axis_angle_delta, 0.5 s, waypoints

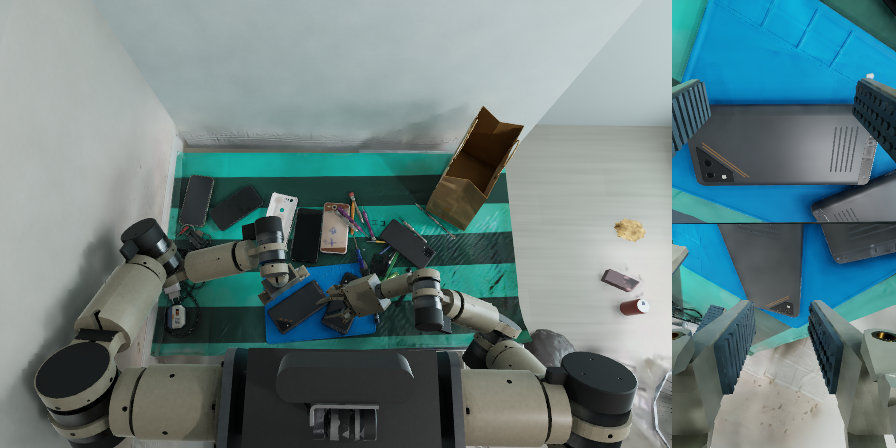R 198 34 93, -14 70 -70, -80 -50 -34, 31. L 256 145 44, 4 3 -100, 58 -81 0, 76. Camera 72 13 1226, 30 0 -95, 2 -100 1

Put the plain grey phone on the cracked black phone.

right position: -1.0 -0.7 -0.7; rotation: -0.81 0.57 0.09 4.7; gripper: 3.0
left position: 0.0 0.0 0.0; rotation: 0.60 0.04 -0.80 0.1
